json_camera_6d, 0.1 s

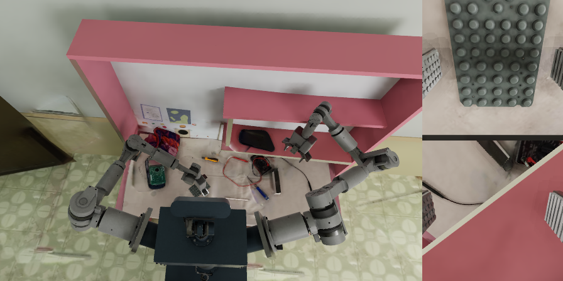R 406 72 1294, 0 49 87, -70 -62 35, 81. L -70 268 1471, 0 46 89, 63 69 -35, 81. Camera 1438, 0 -47 -89
{"right": {"position": [0.406, 0.072, 1.294], "rotation": [-0.712, 0.613, -0.343, -0.702, -0.622, 0.346], "gripper": 0.081}, "left": {"position": [-0.070, 0.268, 1.471], "rotation": [0.778, -0.557, 0.290, 0.628, 0.693, -0.353], "gripper": 0.081}}

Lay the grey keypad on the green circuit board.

{"right": {"position": [0.406, 0.072, 1.294], "rotation": [-0.711, 0.613, -0.344, -0.703, -0.621, 0.347], "gripper": 0.081}, "left": {"position": [-0.070, 0.270, 1.477], "rotation": [0.780, -0.557, 0.284, 0.626, 0.695, -0.355], "gripper": 0.081}}
